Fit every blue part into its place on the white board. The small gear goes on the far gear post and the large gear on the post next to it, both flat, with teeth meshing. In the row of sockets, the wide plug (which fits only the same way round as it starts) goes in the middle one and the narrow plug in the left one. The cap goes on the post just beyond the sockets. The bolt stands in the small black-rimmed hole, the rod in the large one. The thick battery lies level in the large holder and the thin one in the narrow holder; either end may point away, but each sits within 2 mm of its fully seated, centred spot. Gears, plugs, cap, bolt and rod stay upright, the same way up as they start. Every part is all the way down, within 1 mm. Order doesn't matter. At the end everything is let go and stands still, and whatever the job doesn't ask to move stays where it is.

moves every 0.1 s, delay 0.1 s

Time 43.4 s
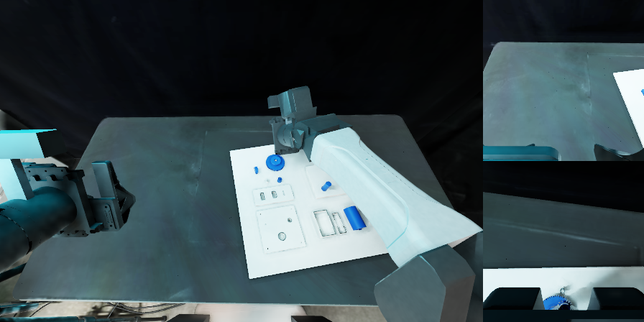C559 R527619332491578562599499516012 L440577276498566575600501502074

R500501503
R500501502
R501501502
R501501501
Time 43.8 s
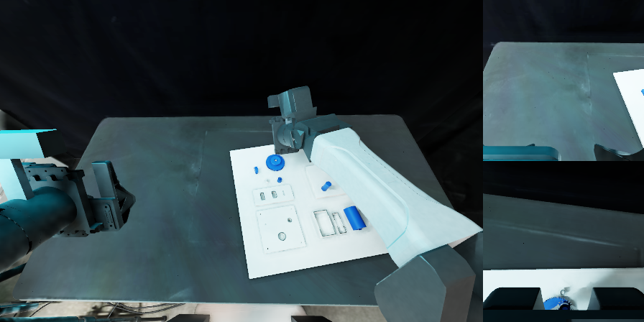C559 R527619333490578562599500516012 L440577276498566575600501502074

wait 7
R499503505501500500490
R498504508502500500490
R497506510
R497508510502500500490
R497511510
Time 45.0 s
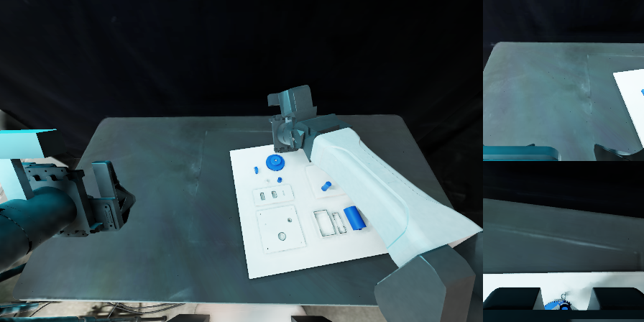C559 R527618335490575565599500516012 L440577276498566575600501502074

R498516509501500500490
R498521506
R499522503
R500522501497500498490
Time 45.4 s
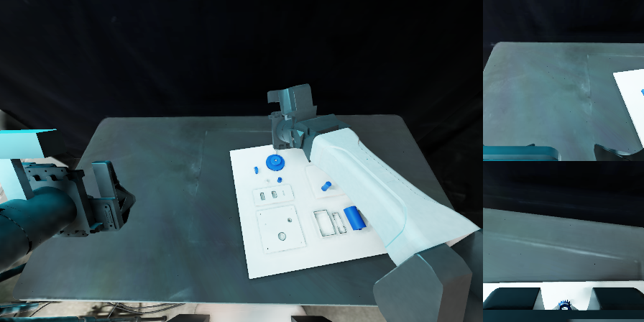C559 R526618337489573567599501516012 L440577276498566575600501502074

R500519501
R500518500
R500518500
R500518500
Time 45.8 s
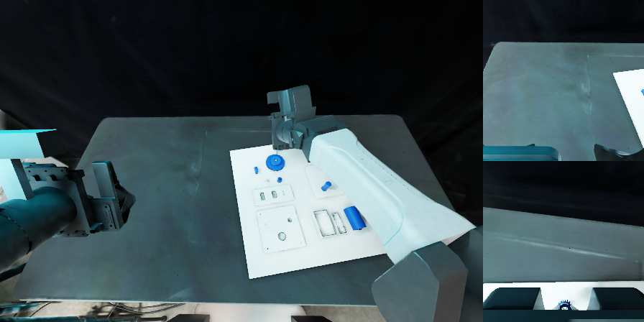C559 R526618337489573568599501516012 L440577276498566575600501502074

R500516500
R500510500
hold
R500496501
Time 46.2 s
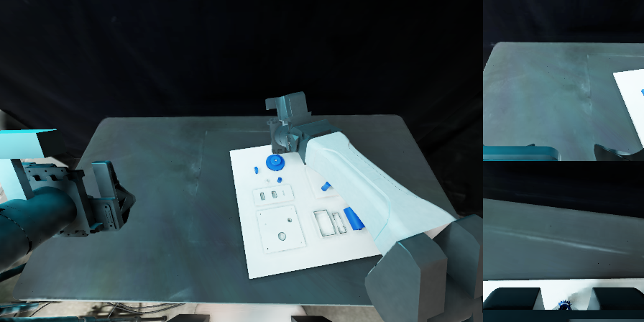C559 R526623337490575565599500516012 L440577276498566575600501502074

R500496501
R500496501
R500496501
R500497501
R499497501
R499497501
R499497501
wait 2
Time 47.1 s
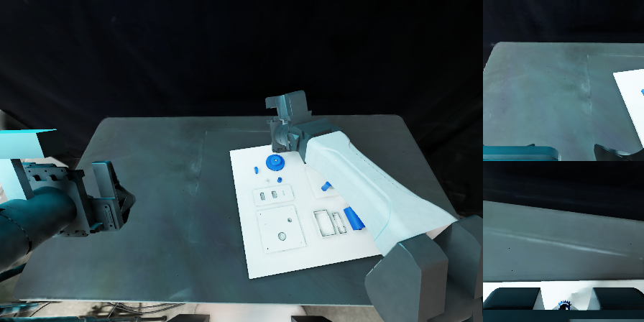C559 R526622338491574566599499515012 L440577276498566575600501502074

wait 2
R499500498
R499500498
R499500497
R499500497
R499500498
R499501498
R500500498
R500501498
R500501498
R500501498
R500501497
R500500498
R500498499
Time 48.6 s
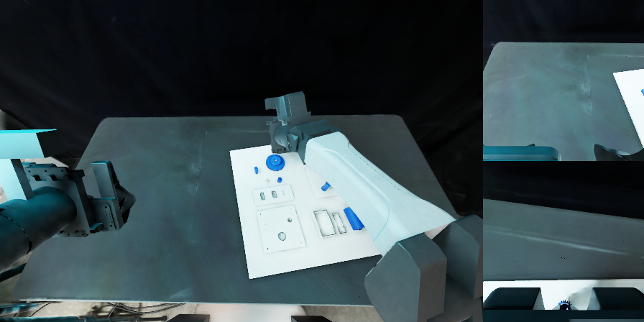C559 R526623337490575565599499516012 L440577276498566575600501502074

R500497499
R500497500
R501496500
R501496500
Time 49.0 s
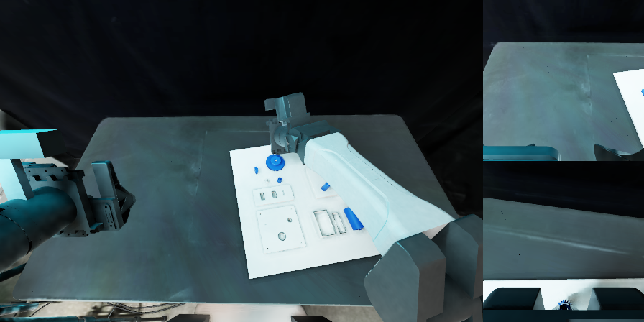C559 R526623337490575566599499516012 L440577276498566575600501502074

R501496500
R501496500
R500496500
R500496500
R500496500
R500496500
R500496500
R500497500
R500497500
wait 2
R500503500
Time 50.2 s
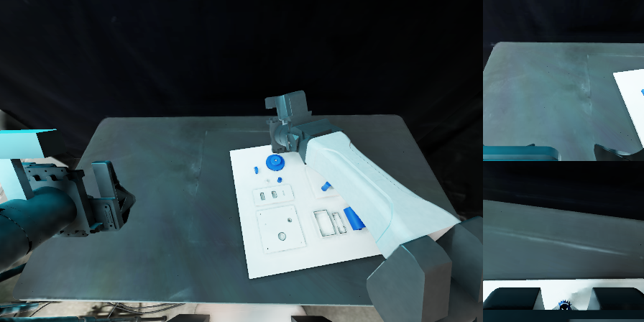C559 R526622337490575566599499516012 L440577276498566575600501502074

R500503500
R500505500
R501508500498500500490
R501510499
R500511500
R501513501
R501515502
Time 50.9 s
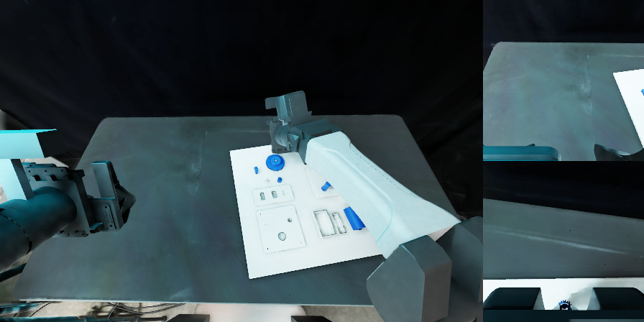C559 R526622337490575566599499516012 L440577276498566575600501502074

R501518502
R501522501
R501525501497500499490
R501528500496500499490
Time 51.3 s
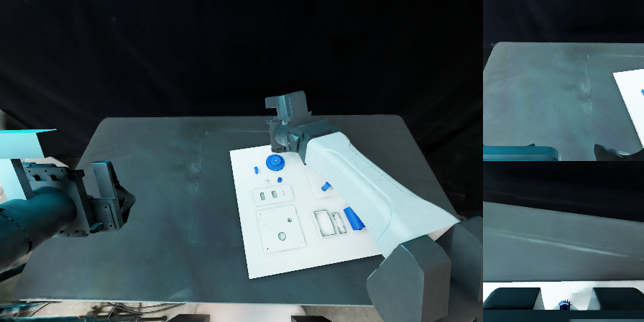C559 R526622337490574567599499516012 L440577276498566575600501502074

R501525500496501499490
R501524500496501499490
R501524500496500499490
R501524500496500499490
R501524500496500499490
R501524500496501499490
R501524500496501499490
R501521500497500499490
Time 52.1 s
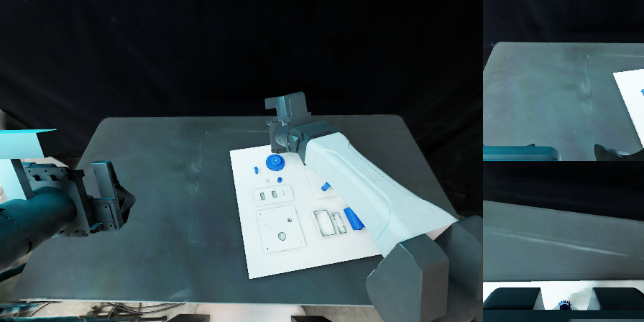C559 R526624337490575566599499516012 L440577276498566575600501502074

R500515501
R500506501
R500502501
R500502501
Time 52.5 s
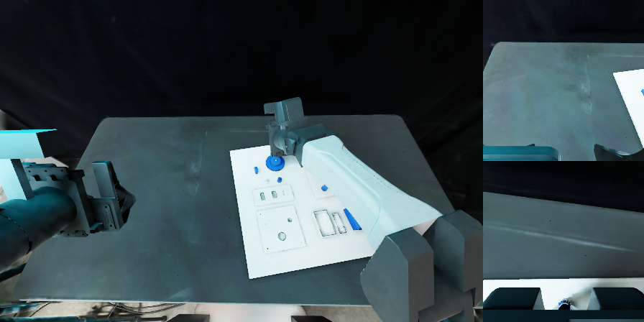C559 R526627337491576565599499516012 L440577276498566575600501502074

R500502501
R500502501
R501502501
R500502501
R500502501
R500502500
R501502500
R501502500
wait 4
R500502500499500500519
R500502500499500500519
R499501500500500500517
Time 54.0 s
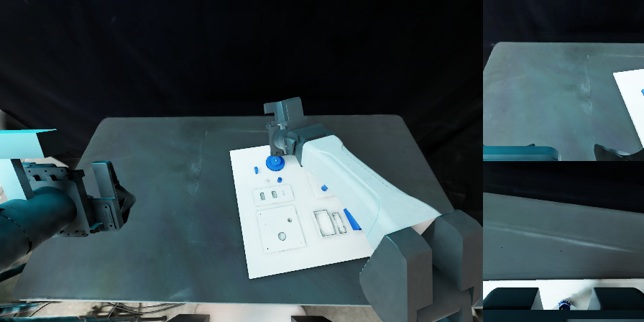C559 R526630337491576564599499516033 L440577276498566575600501502074

R499494500
R500489500
R501489500
R500490500
R499466501505500502500
R499442503509500503500
R499436503510500503500
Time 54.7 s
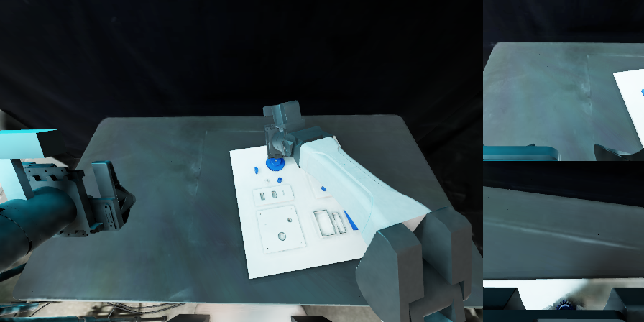C559 R526629337491577563599499516031 L440577276498566575600501502074

R499436504511500504500
R506436506510500503500
R513438506508500502500
R525452504505499501500
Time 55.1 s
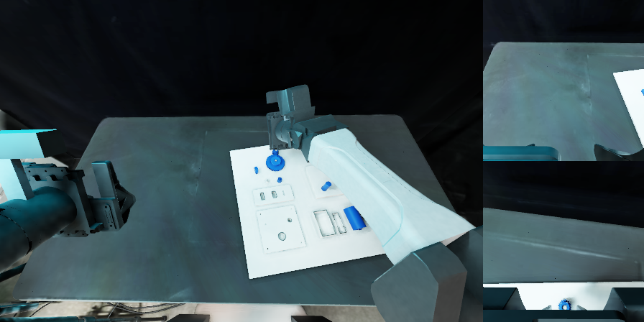C559 R526616337490573567599500516031 L440577276498566575600501502074

R539461503504500501500
R547470500502500500500
R549476498501499499500
R546481496
